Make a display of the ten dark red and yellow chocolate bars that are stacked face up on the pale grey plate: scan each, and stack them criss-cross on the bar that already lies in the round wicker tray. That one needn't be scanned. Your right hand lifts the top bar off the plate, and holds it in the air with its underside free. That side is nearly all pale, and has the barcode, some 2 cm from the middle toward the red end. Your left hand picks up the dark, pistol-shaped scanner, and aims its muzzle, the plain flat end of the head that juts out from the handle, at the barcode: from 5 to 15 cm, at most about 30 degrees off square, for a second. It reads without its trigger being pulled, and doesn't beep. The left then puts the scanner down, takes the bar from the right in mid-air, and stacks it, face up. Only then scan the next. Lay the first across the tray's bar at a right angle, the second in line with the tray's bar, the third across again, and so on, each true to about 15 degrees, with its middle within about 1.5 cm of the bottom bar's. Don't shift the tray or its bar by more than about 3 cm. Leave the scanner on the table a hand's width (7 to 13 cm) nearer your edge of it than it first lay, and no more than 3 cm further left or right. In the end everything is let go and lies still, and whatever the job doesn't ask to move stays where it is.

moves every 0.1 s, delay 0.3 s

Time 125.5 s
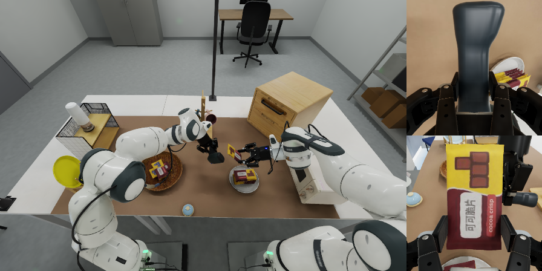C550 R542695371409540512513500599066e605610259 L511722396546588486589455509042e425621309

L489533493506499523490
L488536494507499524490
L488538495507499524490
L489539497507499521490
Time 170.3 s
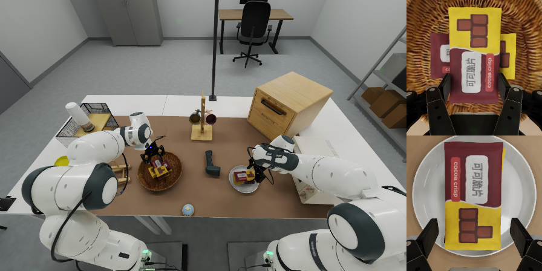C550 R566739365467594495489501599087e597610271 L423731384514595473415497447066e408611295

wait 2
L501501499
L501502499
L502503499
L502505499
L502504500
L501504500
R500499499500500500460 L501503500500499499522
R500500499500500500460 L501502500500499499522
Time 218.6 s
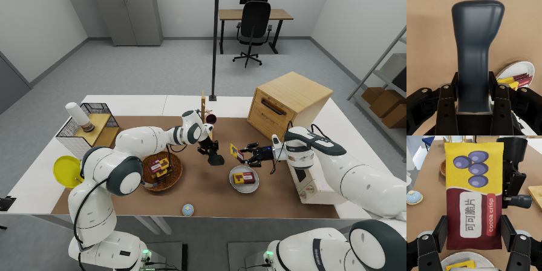C550 R545695372409540512514500599066e604610259 L513726396544589485590457509042e421623315

L511491500497500494490
L510491500497500495490
L510491500497500495490
L508493501498500496490
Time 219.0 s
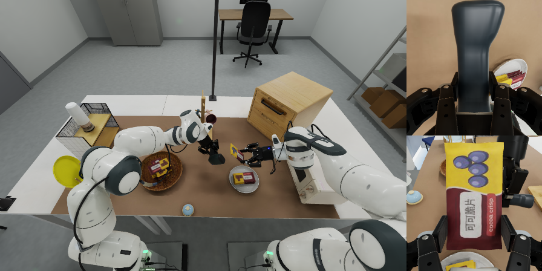C550 R545695371409540512513500599066e604610259 L513725396546587485589455509042e420623315

L506495502498500497490
L504497502
L503499501
hold
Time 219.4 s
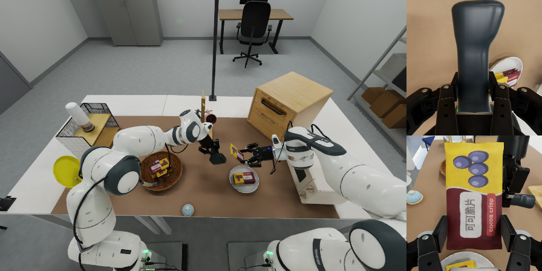C550 R545695371409541512513500599066e604610259 L515723395549586484587452510042e420623315

hold
hold
hold
hold
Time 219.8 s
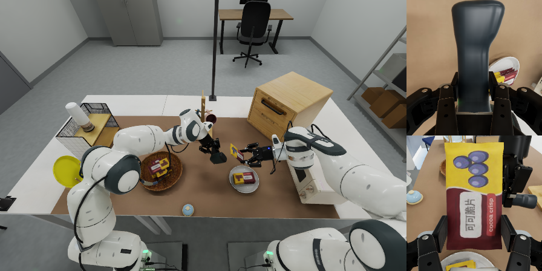C550 R545695371409541512513500599066e604610259 L516723396550585483586451511042e420624316

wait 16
L497503499501500503490
L495506499502500505490
L490514499504500512490
L485520499505499519490
L481525498507498524490
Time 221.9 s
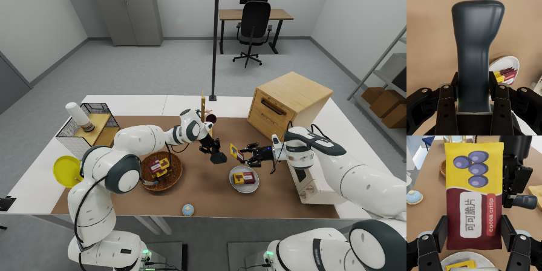C550 R545695371409541512513500599066e604610259 L516723395550585483587451510042e420624316

L481527498508497526490
L480527498508497527490
L479527498508497527490
L480528499507497525490
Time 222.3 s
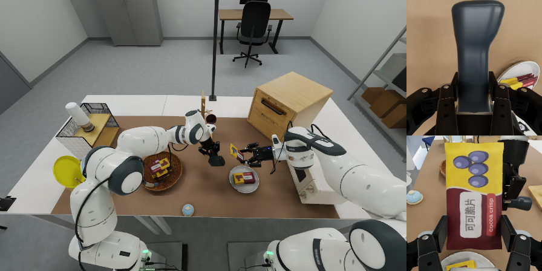C550 R545695371409541512513500599066e604610259 L512730395531594488595469505042e423624315

L482530500507497522490
L488533502505497515490
L493536504503497510490
L496528504502498505524
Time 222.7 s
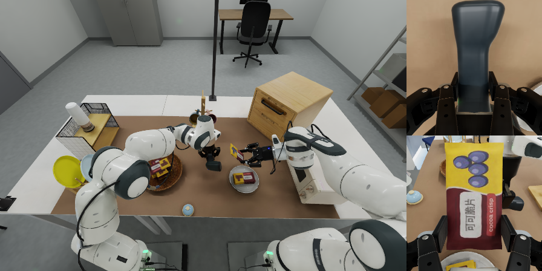C550 R545695371409541512513500599066e604610259 L506737393506600496600494504042e428625314

L499519506501498503524
L502511507502498501524
L503506508503498500517
L504506507503498500505
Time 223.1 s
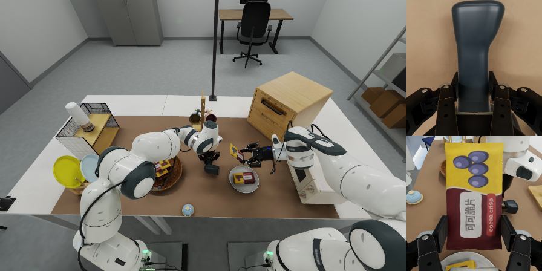C550 R545695371409541512513500599066e604610259 L503745392498600497600502504048e431627315

L503506506
L504507505
L503506503
L502505502
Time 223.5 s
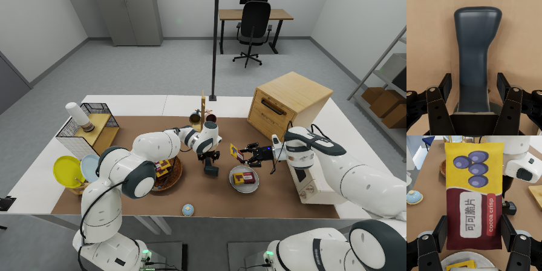C550 R545695371409541512513500599066e604610259 L503745393498600498600502505066e432628316

L501503502
hold
hold
R499501500500500498490 L500490500500500500522
